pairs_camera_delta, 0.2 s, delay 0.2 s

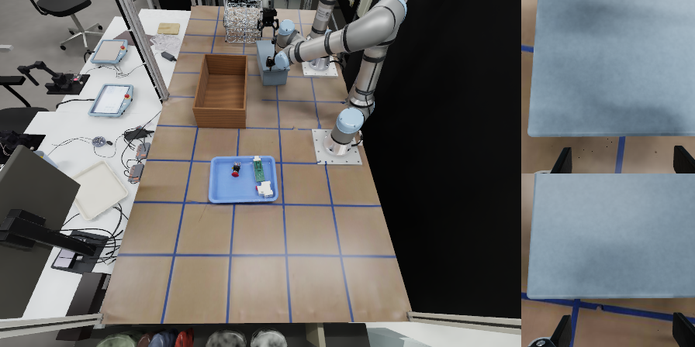R 51 -963 1564, 1 74 68, -99 11 -11, 88. L 103 -648 1384, -8 22 97, 99 -11 11, 88. Camera 999, 4 -50 -86

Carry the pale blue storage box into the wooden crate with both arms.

R: position x=+0 y=+22 z=+25 rotation rx=-1.2 ry=+0.1 rz=-0.1 | L: position x=-1 y=+15 z=+31 rotation rx=+1.0 ry=-0.3 rz=+0.2
